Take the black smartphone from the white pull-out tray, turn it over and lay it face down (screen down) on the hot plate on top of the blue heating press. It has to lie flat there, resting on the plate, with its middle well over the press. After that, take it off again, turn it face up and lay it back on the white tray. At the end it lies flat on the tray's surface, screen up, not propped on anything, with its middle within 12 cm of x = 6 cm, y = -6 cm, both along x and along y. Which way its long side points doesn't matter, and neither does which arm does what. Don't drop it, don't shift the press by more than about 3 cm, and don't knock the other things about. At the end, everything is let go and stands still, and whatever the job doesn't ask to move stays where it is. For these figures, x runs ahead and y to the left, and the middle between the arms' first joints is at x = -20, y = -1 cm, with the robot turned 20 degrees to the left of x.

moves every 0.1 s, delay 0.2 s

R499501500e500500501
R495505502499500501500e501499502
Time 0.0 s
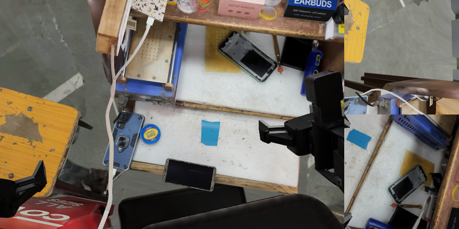C577 R557656288483582554596501529107e619632211 L419654268506557582599503490107e448626146

R490511503498500502500e503498505
R486516504498500502500e504497508
R482521504498500503500e505496509
R479525503498500503500e506495511
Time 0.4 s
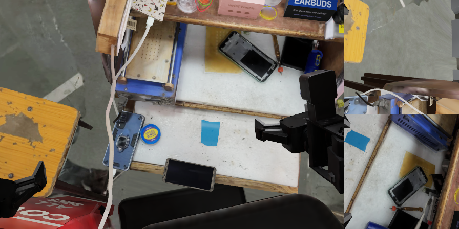C577 R554659290482583553596503529107e619632212 L419654268506557582599503490107e448626146

R478529502499499503500e507494513
R476531501500497503500e508493514
R476533498501496503500e508492514
R477534495502494502500e508491514
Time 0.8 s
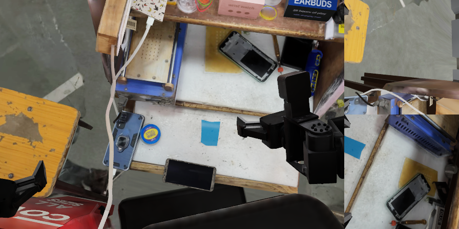C577 R546669293478582553596507528107e622629216 L419654268506557582599503490107e448626146

R478534489504492502500e509490513
R479532485505490503500e510488512
R480531477505487503500e510487511
R483527472506485503500e509487510
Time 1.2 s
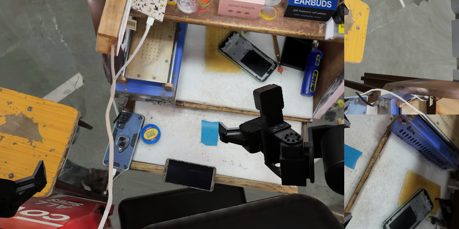C577 R537682292470577557593508537107e626626221 L419654268506557582599503490107e448626146

R485523466506483503500e509486508
R487520460505482503500e509487508
R489516457504482503500e508487507
R492513455503482503500e507488505
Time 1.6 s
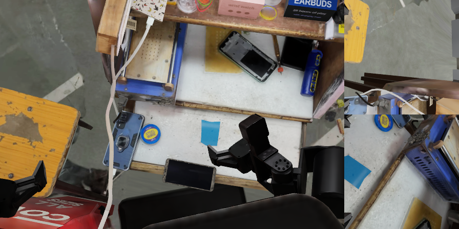C577 R529691282454569556582507557107e630620225 L419654268506557582599503490107e448626146

R495509457502484503500e507488504
R498507462501487503500e506490503
R499504471500490502500e504492503
R501503482500494501500e503495502
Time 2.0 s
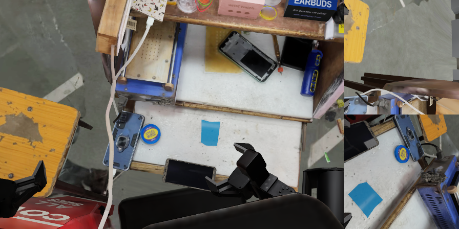C577 R525694266439563547566507575107e633616227 L419654268506557582599503490107e448626146

R500501493e501498501
R500501498
hold
hold
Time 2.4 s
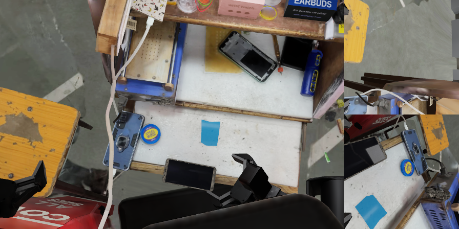C577 R525695260435562543560508580107e633614227 L419654268506557582599503490107e448626146

hold
R499504501501497501500e499502501
R495513503505492503500e495507504
R492524504509486504500e491515508
R491532498511479504500e487519511
R494535491511475503500e486519513
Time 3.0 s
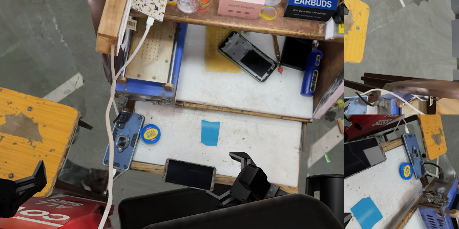C577 R523698260429558540552506585107e632616229 L419654268506557582599503490107e448626146

R498532487508476502500e487516513
R501522490505483500500e491510510
R501510497502493500500e496504505
R500502500
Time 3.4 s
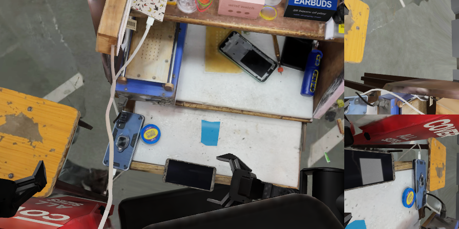C577 R521710256417551521522495597107e628623233 L419654268506557582599503490107e448626146

hold
hold
hold
R499503500500500500476
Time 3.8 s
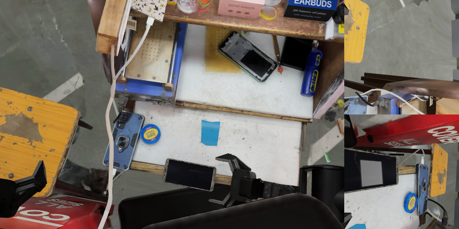C577 R521712255416551519518494598107e627624234 L419654268506557582599503490107e448626146

R499506501500500500476
R499507501500500500481
R500504501500500500494
R500501500500500500467
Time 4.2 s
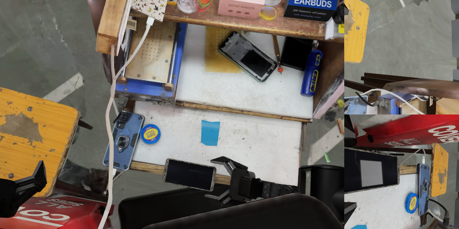C577 R521713256416551519519494598086e626624234 L419654268506557582599503490107e448626146

R500500500500500500467
R500500500500500500476
R500501500500500500481
R500501500500500500481
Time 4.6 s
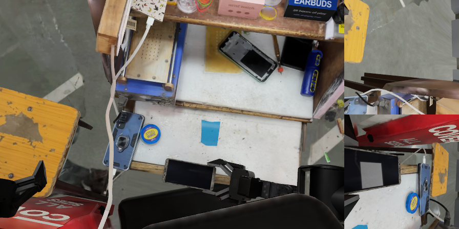C577 R521714256416550519519494598070e626625234 L419654268506557582599503490107e448626146

R500501500500500499481
R500495500
R501489500
R500484500
R498484500
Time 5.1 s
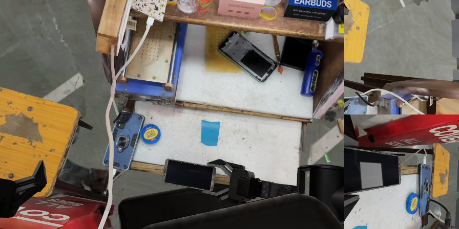C577 R521713255416552518518494598070e626624234 L419654268506557582599503490107e448626146

R498490501
R499495502
R500498502
R499498502
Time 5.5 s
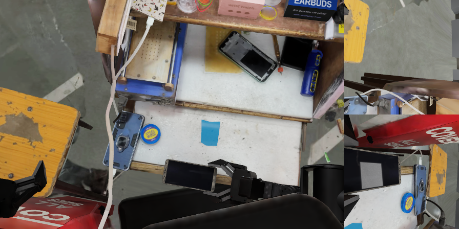C577 R521709255416552518518495598070e628622235 L419654268506557582599503490107e448626146

R499498502
R499498502
R499498501
R499498501
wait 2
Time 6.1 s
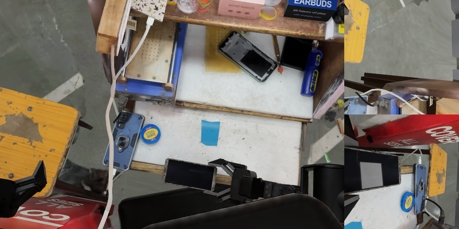C577 R521709256416551519518494598070e628622235 L419654268506557582599503490107e448626146

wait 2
R499498501501501501490e500500499
R497492504502504502490e501499499
R495486507502508503490e502498499
R494478509502511505490e502497500
R494473511503514506490e503496499
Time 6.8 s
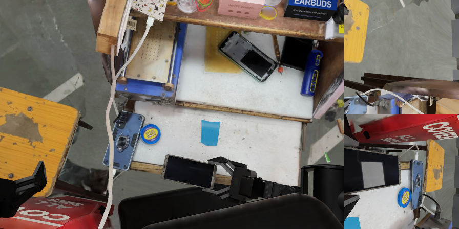C577 R520706258416549524523492597070e628621234 L419654268506557582599503490107e448626146

R496468513503517507490e503496499
R499465514502520507490e503495499
R504465513501521506490e504495499
R508465513501521506490e504494499
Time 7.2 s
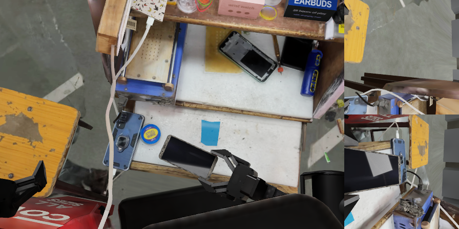C577 R519695265421540546546490588070e629620234 L419654268506557582599503490107e448626146

R513467512500521505490e504494499
R516470510499521504490e504495499
R518473508498520504490e503495499
R518478505497517503490e503496499
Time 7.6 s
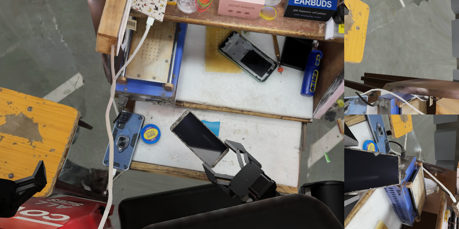C577 R524681271437534570573493569070e631617234 L419654268506557582599503490107e448626146

R516484502497514502490e502496499
R513488501498511501490e501498499
R508494499499506500490e501499499
R503498499e500500500
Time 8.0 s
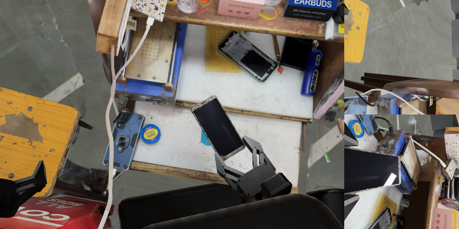C577 R531672274454534582587498549070e632616233 L419654268506557582599503490107e448626146

hold
hold
hold
hold
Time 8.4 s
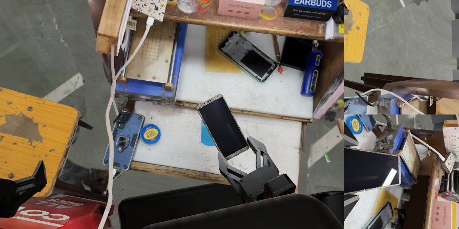C577 R533671274457534584589498546070e632615233 L419654268506557582599503490107e448626146

Le498499499
L502501499499502500500e494496497
L504503498498505500500e487491495
L506505498498507500500e480486493
L508506497497509499500e473480491
L510507495496511499500e467475492
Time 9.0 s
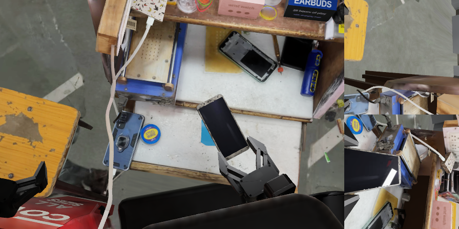C577 R533671274457534584589498546070e632615233 L420655268510557581599503486107e444624145

L511507494496513498500e462471494
L513508494495514497500e458467497
L515508494494514496500e453464502
L519507494494515494500e451461508
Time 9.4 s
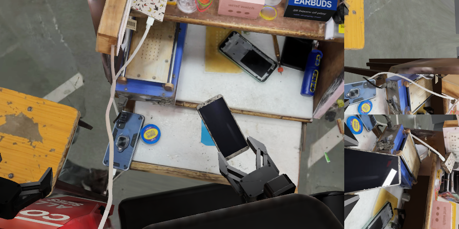C577 R533671274457534584589498546070e632615233 L425657266525560576595499469107e430614144

L521507495494515492500e450460515
L523506496494515491500e449460523
L527505498493514489500e449462532
L530505500493513487500e451467541
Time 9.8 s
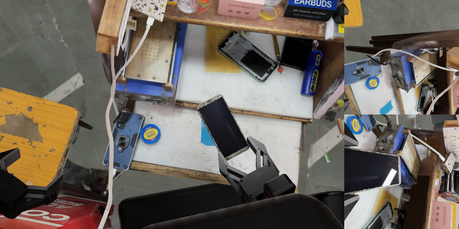C577 R533671274457534584589498546070e632615233 L434658265547561564586487450107e411599149

L533505504493513486500e454473549
L536505506492511485500e459480556
L540505509492509483500e464488561
L544506511492507482500e471497565
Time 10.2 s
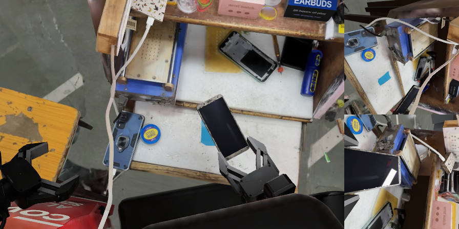C577 R533671274457534584589498546070e632615233 L447658266568555548571466438107e393587167

L547507513491506481500e478506567
L550508515491504480500e486516567
L552509516490502480500e494524564
L555511514489500481500e501531560
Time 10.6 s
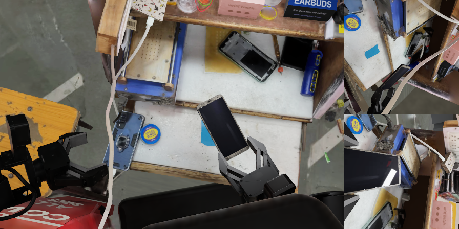C577 R533671274457534584589498546070e632615233 L466659271585539535552442437107e383587193

L556511514489498482500e508535555
L556512513489497482500e515539549
L555513512489496482500e520542542
L553513510488494484500e524542535
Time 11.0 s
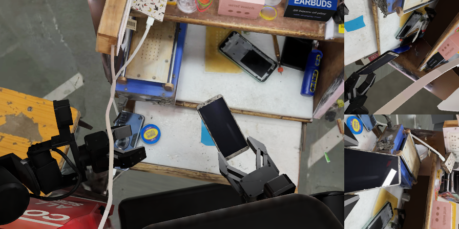C577 R533671274457534584589498546070e632615233 L488662277593520532535421449107e385599216

L550512508488494486500e526540528
L547511506488494487500e528538522
L543510505489494488500e528535517
L538509502490495490500e527530512
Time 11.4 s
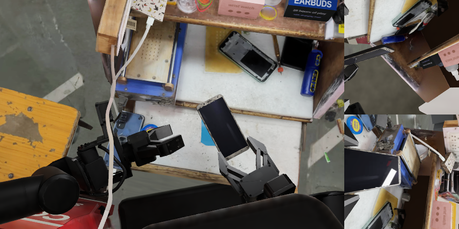C577 R533671274457534584589498546070e632615233 L509666281592505538519408465107e394615230

L532508502492496492500e523525508
L525507502493496494500e520520505
L518505501494497496500e515514503
L510503500496498498500e509508501
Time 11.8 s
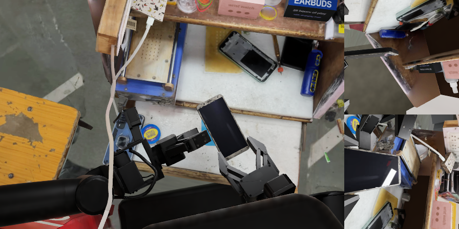C577 R533671274457534584589498546070e632615233 L523669282590499544509403479107e404626234

L504502501e504504500
L501502500
hold
hold
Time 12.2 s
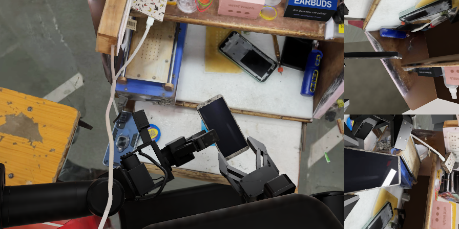C577 R533671274457534584589498546070e632615233 L527670282589498546507402483107e408629235

hold
L500502501500500500460
L500502501500500500460
L500501500500500500460
L500500499500500499460
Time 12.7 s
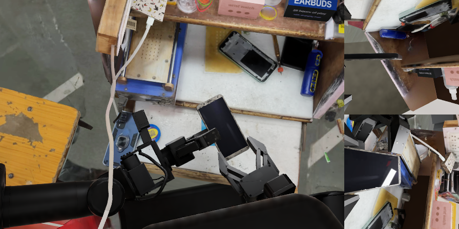C577 R533671274457534584589498546070e632615233 L527670282589499546507402483089e408629235

L500500500500500499460
L500501500500500500460
L500500500500500500461
L500500500500500500475
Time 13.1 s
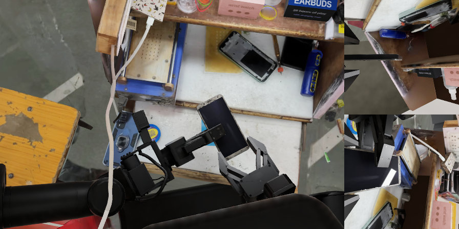C577 R533671274457534584589498546070e632615233 L527670282589498546507402484032e408629235

L500500500500500500491
L500500500500500500492
L500500500500500500492
L500500500500500500492
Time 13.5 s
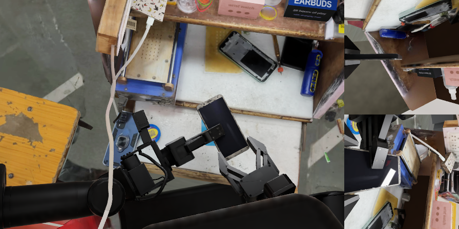C577 R533671274457534584589498546070e632615233 L527670282589498546506402484008e408629235

R500500500500500500529
R500500500500500500529
R500500500500500500524
R500500500500500500508
L500499500509500505493
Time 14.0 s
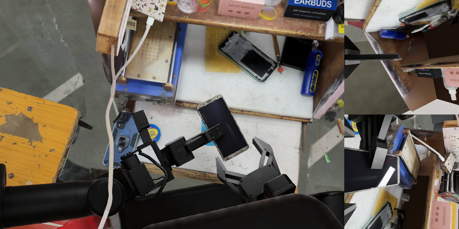C577 R533671274457534584589498546093e632615233 L527671282589498546507402484007e408629235

L500500500517500510493
L500501500530499517493
L500500501540499522493
L500500500545499526493
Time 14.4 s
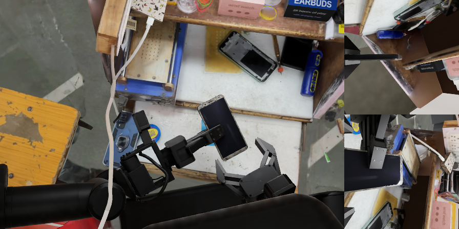C577 R533671274457534584589498546098e632615233 L527670282589498546517408465007e409630235

L499501501547499528493
L499500502549499528493
L499500504549499527493
L499500504550499527493
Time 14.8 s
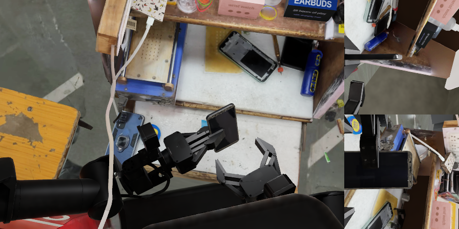C577 R533671274457534584589498546098e632615233 L527671281589499546542460418007e411630239

L498498506550499528493
L498496506549499527493
L499493505549499526493
L500494503549499527493
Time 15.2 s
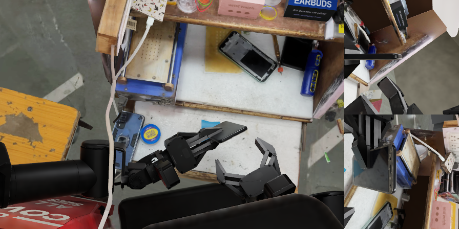C577 R533671274457534584589498546098e632615233 L527672281589499546542541419007e411626244

L500495501549499527493
L500494500546499524493
L500496499542500523493
L501497498531500517493
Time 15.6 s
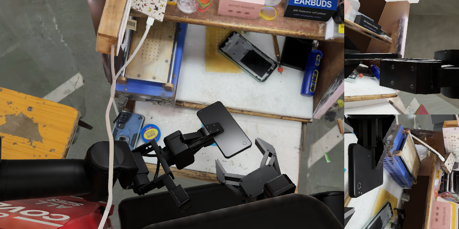C577 R533671274457534584589498546098e632615233 L526672283589499546515595473007e409622246

L501497498522500512493
L501499499511500506493
L501498499503500501493
hold
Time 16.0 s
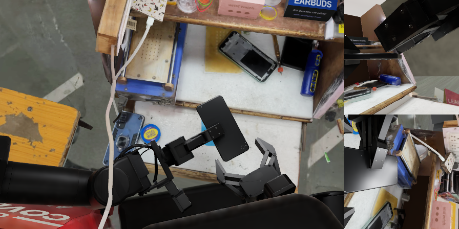C577 R533671274457534584589498546098e632615233 L526671283589499546494599514007e410621248

hold
hold
hold
R500501499499500500485
R500502499499500500485
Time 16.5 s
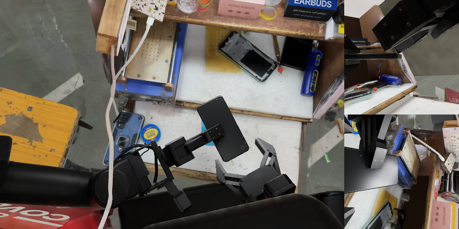C577 R533671274457534584589498546098e632615233 L526671283589499546493599516007e410621248

R500503499499500500488
R500504499
R500503499499500499467
R499501499499500500467
